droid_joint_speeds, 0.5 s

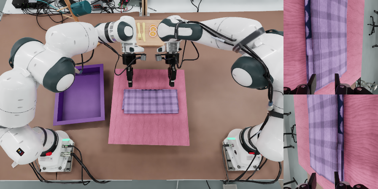R joints 39 37 -5 -93 30 81 -65, 307 -141 152, -82 -2 -56, 57 0 -83, 32. L joints -43 41 6 -87 -34 81 61, 306 95 154, -82 -2 -57, -57 0 82, 32. Camera -87 23 1038, 35 1 -94, -1 -100 -1

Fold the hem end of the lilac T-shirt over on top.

[0.10, -0.63, -0.14, -0.38, -0.23, 0.21, 0.08, 0.64, -0.09, -0.60, 0.10, -0.37, 0.28, 0.20, -0.04, 0.65]
